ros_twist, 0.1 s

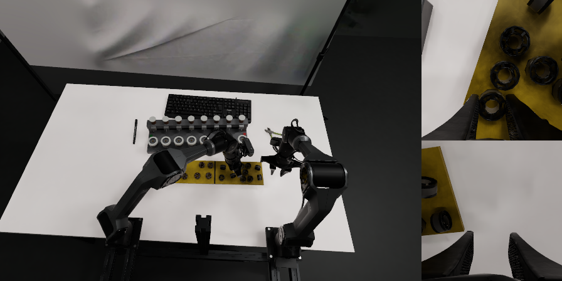R 267 -291 74, -19 2 -98, -12 -99 0, 33. L 311 -120 25, 7 -23 -97, -93 -36 2, 24. Camera -131 -20 983, 50 1 -86, 6 -100 2

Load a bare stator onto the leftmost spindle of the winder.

right_twist: {linear: {x: 0.000, y: 0.000, z: 0.000}, angular: {x: 0.00, y: 0.00, z: 0.00}}
right_gripper: {position: 0.032}
left_twist: {linear: {x: -0.005, y: 0.014, z: 0.100}, angular: {x: 0.00, y: 0.02, z: 0.06}}
left_gripper: {position: 0.012}
